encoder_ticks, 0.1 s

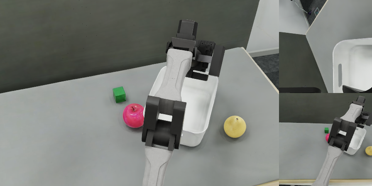R joints -50 140 141 -48 21 93, 393 -502 155, 13 -72 -68, -43 58 -69, 74. Camera -241 175 961, 56 -40 -73, -59 -81 0
1478,3645,3654,1502,2289,3101,74

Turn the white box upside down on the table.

1479,3674,3658,1492,2303,3112,74
